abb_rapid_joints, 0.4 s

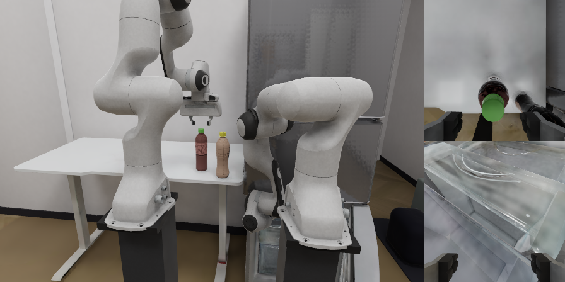R joints 27 98 -6 -82 -130 119 7, 501 -189 176, 83 -37 -41, 6 79 -61, 78. L joints -3 13 -6 -133 2 146 35, 515 168 660, 0 0 -100, -1 -100 0, 62. Camera -703 -60 937, 95 14 -28, 14 -99 0
T_ROB_R: MoveAbsJ [26.6,98.4,-5.8,-81.8,-130.3,118.6,7.4], vmax, fine, tool0;
T_ROB_R: g_MoveTo 77.6;
T_ROB_L: MoveAbsJ [-3.2,12.7,-5.7,-133.3,1.7,145.9,35.1], vmax, fine, tool0;
T_ROB_L: g_MoveTo 61.9;

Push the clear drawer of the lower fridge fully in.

T_ROB_R: MoveAbsJ [25.3,99.4,-5.0,-80.3,-131.2,117.9,5.8], vmax, fine, tool0;
T_ROB_R: g_MoveTo 78.0;
T_ROB_L: g_MoveTo 62.0;
